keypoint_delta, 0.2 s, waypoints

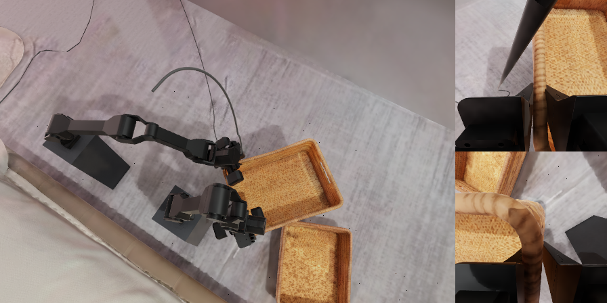R 54 1225 127, 19 98 5, -93 19 -31, 9. L 45 1211 363, 59 79 13, 31 -8 -95, 6. Camera 1539, 0 95 32, 100 0 0

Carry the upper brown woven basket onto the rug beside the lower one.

R518474537491501501508498504 L502474532496501516498500503
